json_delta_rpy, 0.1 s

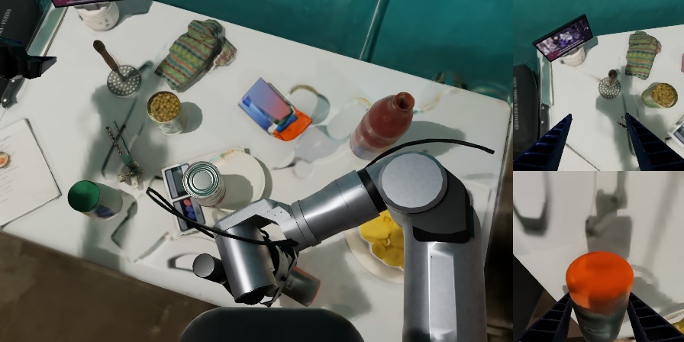R 158 -76 26, -13 -23 -97, 87 -49 0, 62. L 558 382 257, 55 -26 -79, -42 -91 0, 72. Camera 183 -14 910, 23 0 -97, 0 -100 0

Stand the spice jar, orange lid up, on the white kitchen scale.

{"right": {"position": {"x": 1.1, "y": 0.2, "z": 2.5}, "grip": 0.21}}
